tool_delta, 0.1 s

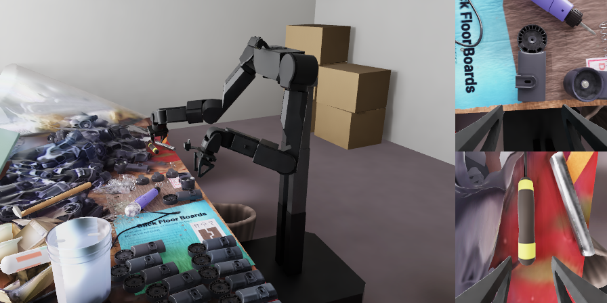R -388 724 2147, -17 93 34, 90 1 43, 46. L -122 670 1590, -41 90 -13, -29 0 96, 67. Base. Camera 796, 0 34 94, 100 0 0

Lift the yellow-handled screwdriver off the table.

R499489508502500499501 L500500500500500500501 B500500500
